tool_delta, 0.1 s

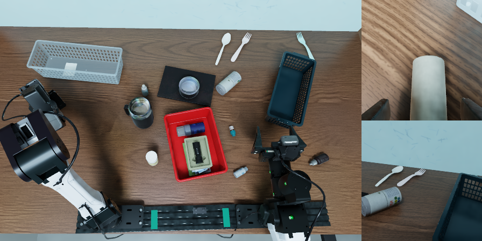R 293 703 238, 1 4 100, 99 -11 -1, 92. L -492 859 407, -49 63 60, 77 -1 63, 48. Camera 891, 2 93 36, 100 -2 0

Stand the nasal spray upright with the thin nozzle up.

R500500500500500500500 L496501510499499501501
